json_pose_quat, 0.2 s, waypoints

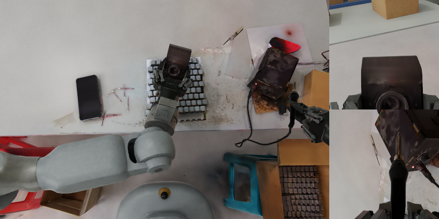R 443 -357 208, 70 31 -64, -63 -15 -76, 19. L 592 -45 174, 89 -23 -39, -29 -95 -10, 70. Camera 302 2 852, 21 -1 -98, -3 -100 1
{"right": {"position": [0.443, -0.357, 0.208], "rotation": [0.368, -0.729, 0.537, -0.210], "gripper": 0.019}, "left": {"position": [0.592, -0.045, 0.174], "rotation": [0.039, 0.821, -0.152, 0.549], "gripper": 0.070}}

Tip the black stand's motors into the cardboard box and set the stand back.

{"right": {"gripper": 0.000}, "left": {"position": [0.600, 0.048, 0.159], "rotation": [-0.001, 0.821, -0.142, 0.553], "gripper": 0.028}}
